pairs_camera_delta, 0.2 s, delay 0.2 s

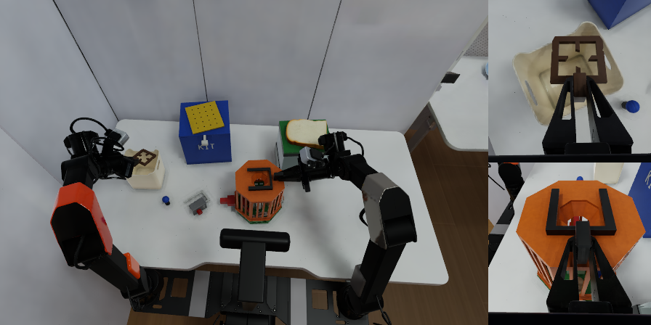R 106 42 866, -96 19 19, -5 -83 55, 12. L -351 -7 927, 33 -13 93, 89 38 -26, 12. Camera 933, 0 -55 -84

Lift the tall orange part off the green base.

R: position x=+0 y=+0 z=+0 rotation rx=+0.1 ry=+0.0 rz=-0.1 grip=-12 | L: position x=-11 y=+3 z=+10 rotation rx=-0.7 ry=-1.7 rz=-1.8 grip=-12
